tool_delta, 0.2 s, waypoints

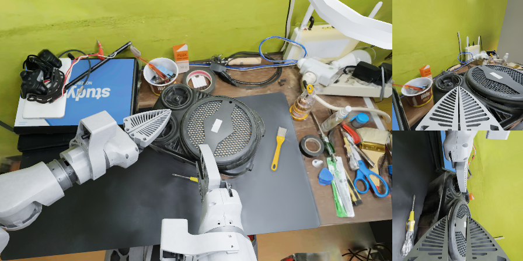R -8 502 169, -16 43 89, 14 -88 45, 39. L -95 524 286, 66 36 66, 70 0 -71, 0. Camera 652, -4 91 42, 100 4 0

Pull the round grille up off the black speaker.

R498507501498499499501 L493501500500498500500
